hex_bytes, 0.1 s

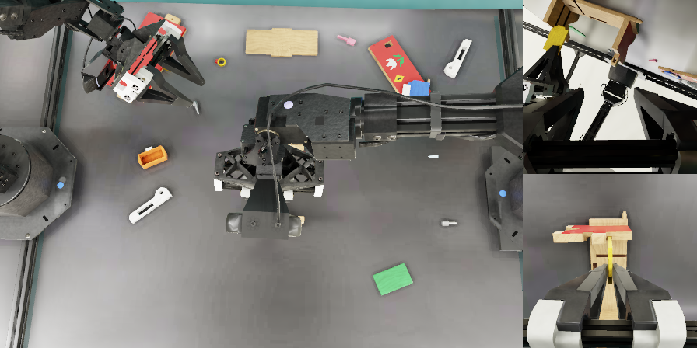R 0 703 142, -1 97 -25, -100 0 6, 3. L -126 684 316, 75 48 -46, 27 42 87, 49. Camera 812, -1 97 25, 100 1 0

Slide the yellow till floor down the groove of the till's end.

7FF800826800800800FFF800800800800800800309
